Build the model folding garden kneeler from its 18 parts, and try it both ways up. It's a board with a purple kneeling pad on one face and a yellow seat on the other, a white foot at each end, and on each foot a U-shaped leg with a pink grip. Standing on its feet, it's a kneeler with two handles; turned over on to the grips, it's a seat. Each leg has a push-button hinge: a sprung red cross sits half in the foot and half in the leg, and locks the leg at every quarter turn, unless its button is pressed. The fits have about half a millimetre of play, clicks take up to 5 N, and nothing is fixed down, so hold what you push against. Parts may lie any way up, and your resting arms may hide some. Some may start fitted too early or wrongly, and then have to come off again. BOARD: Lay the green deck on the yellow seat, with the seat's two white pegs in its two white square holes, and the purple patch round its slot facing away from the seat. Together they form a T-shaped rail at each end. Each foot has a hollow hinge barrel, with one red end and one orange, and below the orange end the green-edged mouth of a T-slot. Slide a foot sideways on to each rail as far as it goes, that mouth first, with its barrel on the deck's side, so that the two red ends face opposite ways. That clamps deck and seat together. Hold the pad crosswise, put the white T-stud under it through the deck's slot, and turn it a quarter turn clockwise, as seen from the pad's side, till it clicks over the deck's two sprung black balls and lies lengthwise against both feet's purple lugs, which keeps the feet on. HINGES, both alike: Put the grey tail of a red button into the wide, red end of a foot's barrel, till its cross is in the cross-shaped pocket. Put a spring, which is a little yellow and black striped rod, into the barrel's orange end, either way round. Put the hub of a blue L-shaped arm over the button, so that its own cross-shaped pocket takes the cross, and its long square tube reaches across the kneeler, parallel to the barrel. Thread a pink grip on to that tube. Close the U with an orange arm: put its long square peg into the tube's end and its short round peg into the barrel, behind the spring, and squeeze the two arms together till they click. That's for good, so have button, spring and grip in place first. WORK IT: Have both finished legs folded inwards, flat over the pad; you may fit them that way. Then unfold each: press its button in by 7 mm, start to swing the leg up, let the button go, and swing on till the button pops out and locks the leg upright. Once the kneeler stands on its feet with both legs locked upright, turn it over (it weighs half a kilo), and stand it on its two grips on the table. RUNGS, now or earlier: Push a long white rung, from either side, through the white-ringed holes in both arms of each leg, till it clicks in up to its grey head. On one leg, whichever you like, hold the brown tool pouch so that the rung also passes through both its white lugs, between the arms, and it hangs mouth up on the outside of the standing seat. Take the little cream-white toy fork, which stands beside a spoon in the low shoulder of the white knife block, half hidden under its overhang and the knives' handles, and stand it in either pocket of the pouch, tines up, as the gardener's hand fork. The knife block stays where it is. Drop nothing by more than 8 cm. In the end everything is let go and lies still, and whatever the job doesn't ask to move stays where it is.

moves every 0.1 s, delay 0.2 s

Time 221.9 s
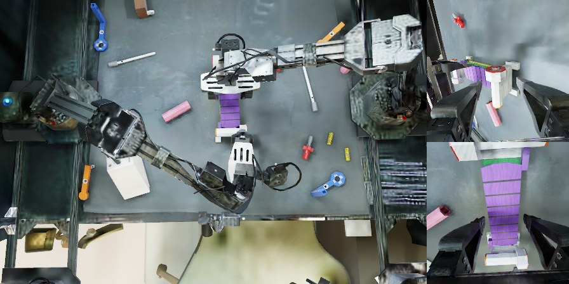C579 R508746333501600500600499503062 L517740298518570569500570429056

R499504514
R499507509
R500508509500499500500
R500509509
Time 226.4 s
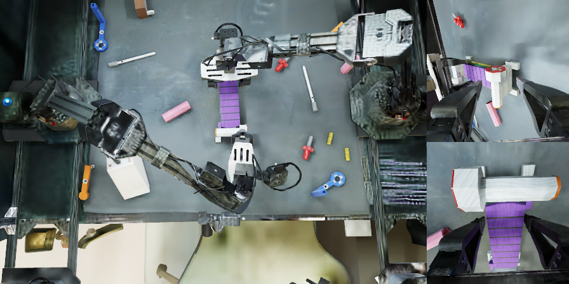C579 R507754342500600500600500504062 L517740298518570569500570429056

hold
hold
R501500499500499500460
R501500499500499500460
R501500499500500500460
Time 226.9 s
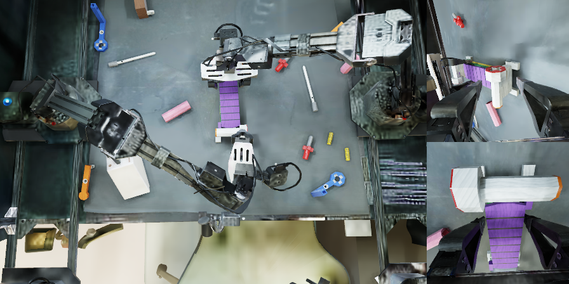C579 R508754342500600500600500505058 L517740298518570569500570429056

R500500500500500500460
R500500500500499500460
R500500500500499500514
R500501500500500500510
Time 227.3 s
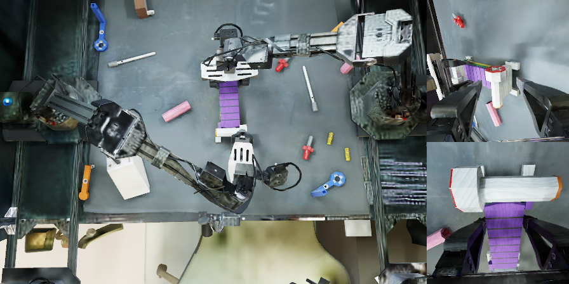C579 R508754342500600500600500505054 L517740298518570569500570429056

R500501500500500500509
R500499500
hold
hold
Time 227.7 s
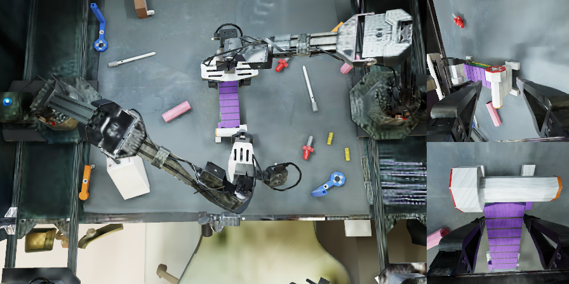C579 R508754342500600500600500505062 L517740298518570569500570429056

hold
R500496500
R500492500
R501484500
R500476499
R497473500
R495473500500499503500
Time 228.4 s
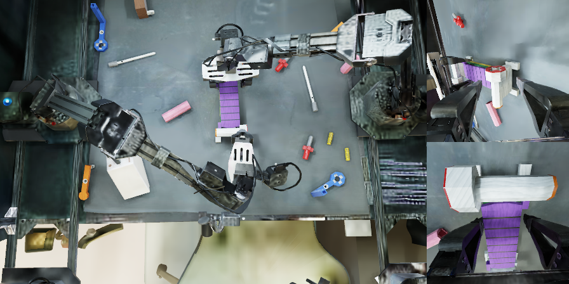C579 R509754342502600499600498505062 L517740298518570569500570429056

R494479501501499503500
R494484500501500503500
R494487501501500503500
R494487501501500504500
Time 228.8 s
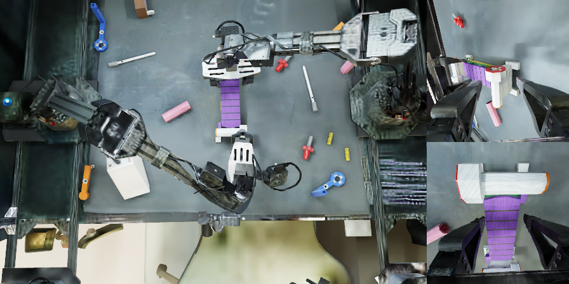C579 R510750342504600499600497505062 L517740298518570569500570429056

R493487500500500504500
R494487500500500504500
R495490500
R497494500
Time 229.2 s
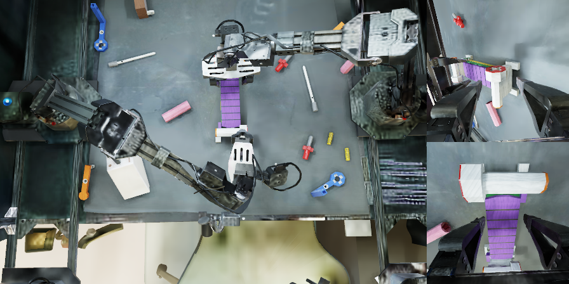C579 R509748342502600500600498505062 L517740298518570569500570429056

R498497500
R499498501
hold
hold
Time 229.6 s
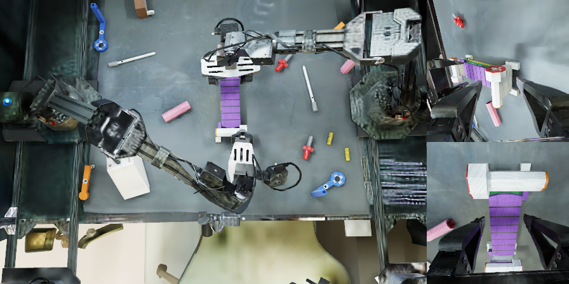C579 R508747342500600500600500505062 L517740298518570569500570429056

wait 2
R503492504 L502491503498498499500
R507484508 L503482506496496498500
R515471520 L509464515492491494482
R522461530 L514451525488487491482
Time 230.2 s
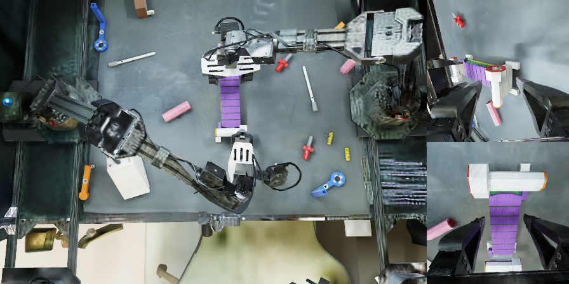C579 R508745343500600499600500506062 L517739298517570569500570429056

R528460539 L520452536486484489489
R531463544 L522457542485483489500
R530474541501501499500 L520471540487485491500
R527482536 L518481535488487492500
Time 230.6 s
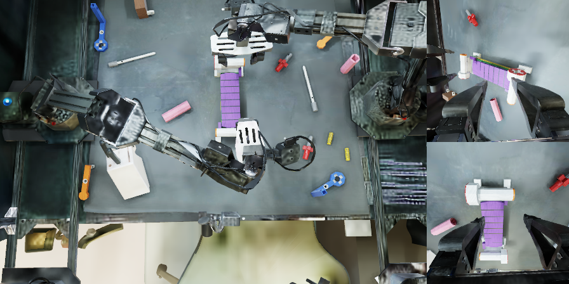C579 R515732353499600499600501506062 L521724306515577562518560422038

R526488531 L517491530490489493500
R518495519 L512501518493494497500
R519498521 L512507519494494497500
R522499523 L515511523492492496500
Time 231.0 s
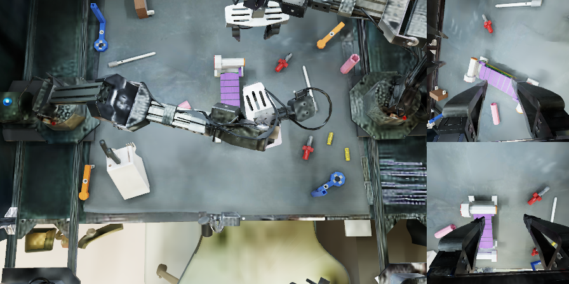C579 R523723367498600501600502505062 L527715319515583554536546419038

R527498530 L518511528491490495500
R521501522 L513511524494492497500
R521504522 L512514524493492497500
R522505524 L514519523492492496500
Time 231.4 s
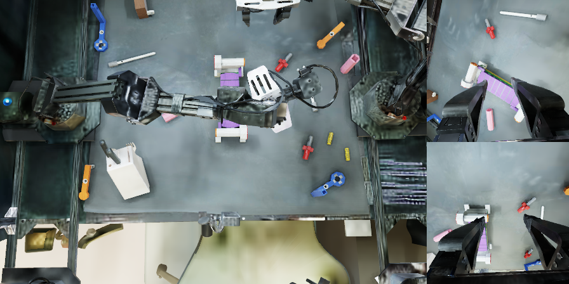C579 R530721376498600501600502505062 L531715327516586548546536419038

R526506530 L517521526491491495500
R520506522 L513518522493493497500
R520509521 L513522523493492497500
R520513522 L515528521492491496500
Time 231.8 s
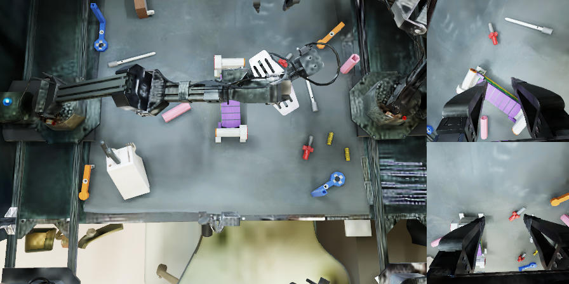C579 R536720386498600501600502505062 L534718335518589542555526421038

R525515529 L517532523491490495500
R519514522 L512525518493493497500
R517521519499501497500 L511529518493492497500
R516529519498499497500 L512536516492491496500
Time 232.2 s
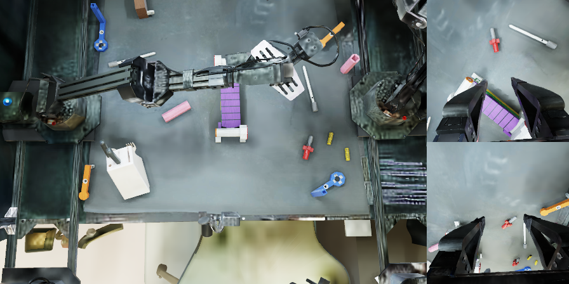C579 R543721395497600502600502506062 L538725342519591537564516425038

R518533521498500497500 L512541515491491495500
R517528517497501497500 L509531513493494496500
R511524509497501497500 L505529512495495498500
R506522503497500497500 L505526507496497498500
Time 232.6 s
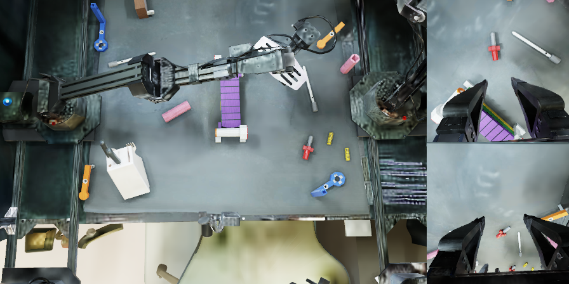C579 R548725402497600503600502506062 L542734348521593531572506431038

R505521501497499497500 L505526505497497498500
R505520501497500497500 L505523504497498498500
R506519501497500497500 L504520504497498498500
R505518500497500497500 L501521505
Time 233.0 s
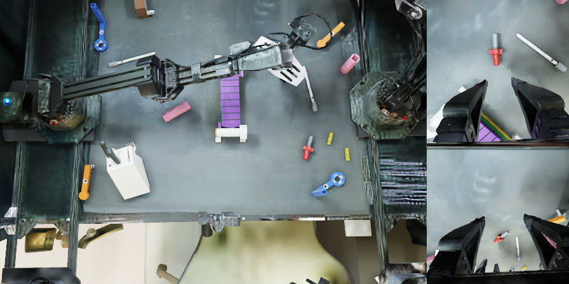C579 R549728405498600502600502506062 L543740350522593529575502434038

R504516500498500498500 L500521505
R504516499498500498500 L499518503
R504514498497500498500 L501517502498499501500
R503513498497500497500 L500515501
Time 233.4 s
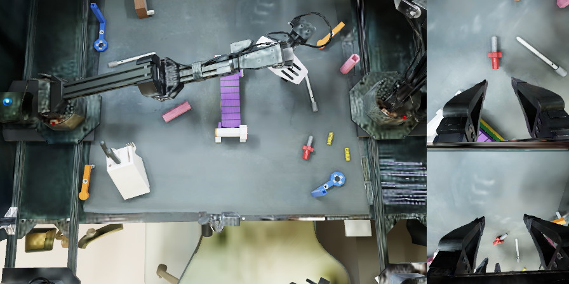C579 R550730406498600502600502506062 L544742352523593527576500435038

R503512498497500497500 L499515501
R503512497497500497500 L499514501
R503509498 L499514501
R502506499 L499513502
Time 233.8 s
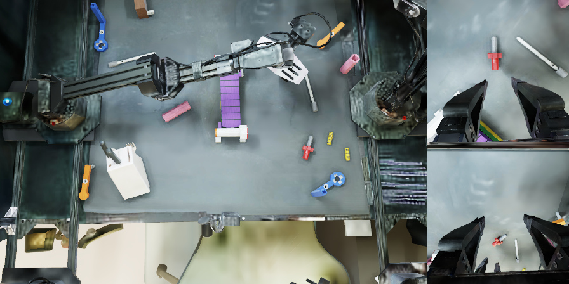C579 R550731406499600501600501506062 L544743352523593527576499435038

R501504499 L499509501
R501502499 L499506501
L499502500
L500501500
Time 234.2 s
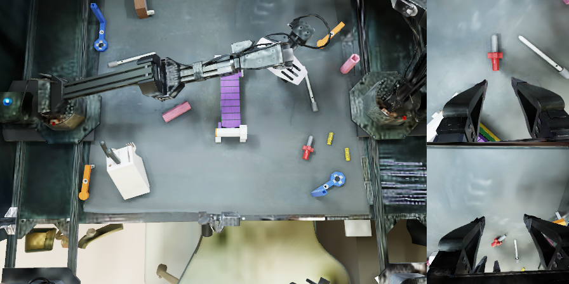C579 R551733405500600500600500506062 L544746352522594526577500436038

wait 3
L500504502
L501508504
L503513506
L504516508500501500500
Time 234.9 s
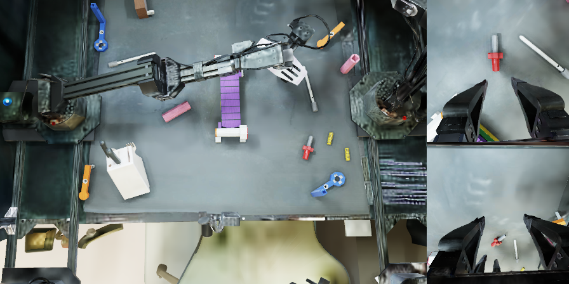C579 R551733405501600500600499506062 L544747352522594526577500436038

L503514508
L502512507
L502511504
L502510502
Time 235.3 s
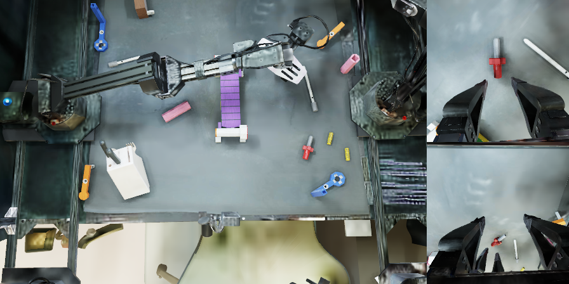C579 R551733405501600500600499506062 L545752355522594526577500436038

L502507502
L502507501
L502507502
L502507503
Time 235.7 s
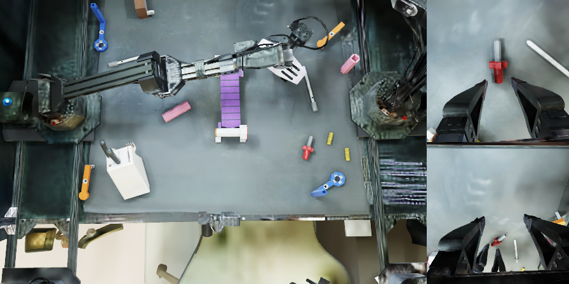C579 R551733405501600500600499506062 L546755356522594526576500435038

L501505502
L502501501
L501498500
L501497500
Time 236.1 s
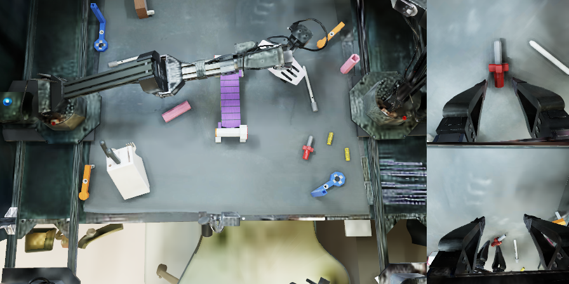C579 R551733405501600500600499506062 L546758356521594526576500435038

L501495500500501499463
L502493501500500499463
L502494501500500499478
L502494501500500499489
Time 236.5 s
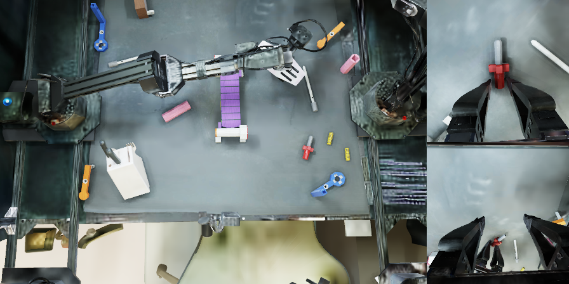C579 R551733405501600500600499506062 L546759356521594525576501435018

L501495501500500499489
L501494500500500499489
L501494501
L501495501
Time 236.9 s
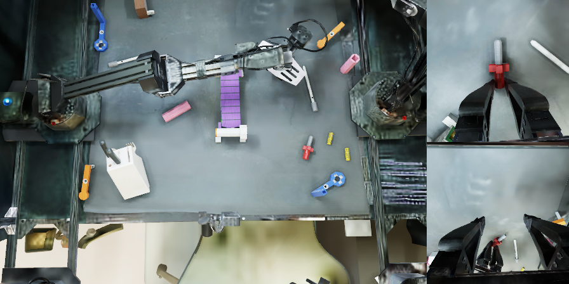C579 R551733405501600500600499506062 L546759356521594525576500435013

L501495500
L501495500
L501497499
hold
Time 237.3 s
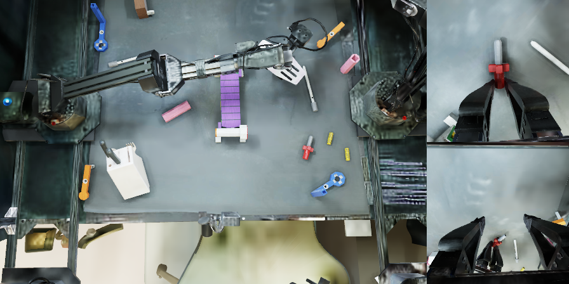C579 R551733405501600500600499506062 L546758357522594525576500435013

hold
hold
L500493499
L500487499
L496476500500502500490
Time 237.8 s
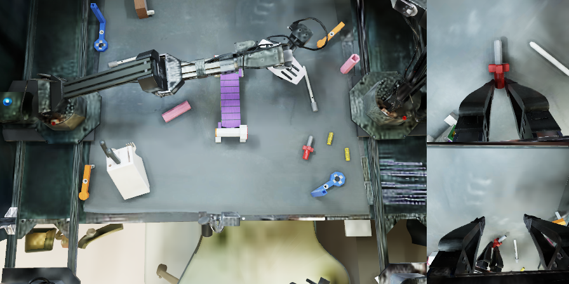C579 R551733405501600500600499506062 L546758357522594525576500435013

L493466499500505500490
L493469499500505500490
R498501497500499502500 L490474501500505500490
R498501497 L488484501500505500490
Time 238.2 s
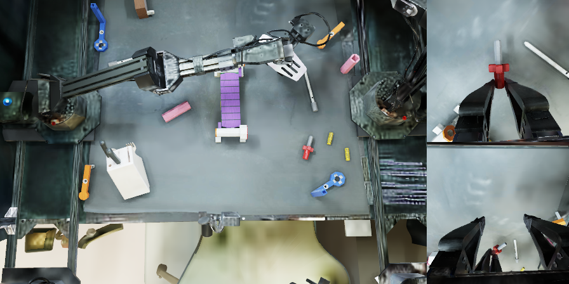C579 R551733405501600500600499506062 L545749356523594525574500433013

R497501495501497503500 L484478503500507499490
R496500492501495504500 L479475503500508500490
R496497493501496503500 L484483503500506501490
R494498488502494505460 L481483503500507501490
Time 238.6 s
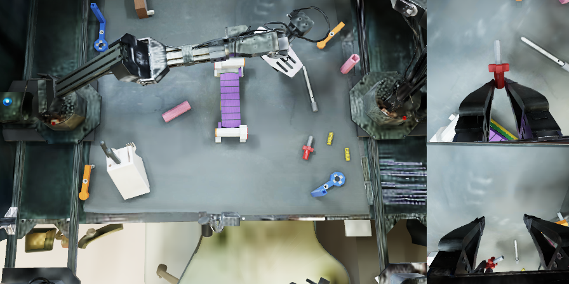C579 R551735404499600499600501507062 L541740356525594523569500427013

R490500482502490508460 L474485503500509501490
R487501478502488510460 L469479503500510500490
R490499484502492507470 L479486503500506500490
R490499484502492507483 L475492503499507501490
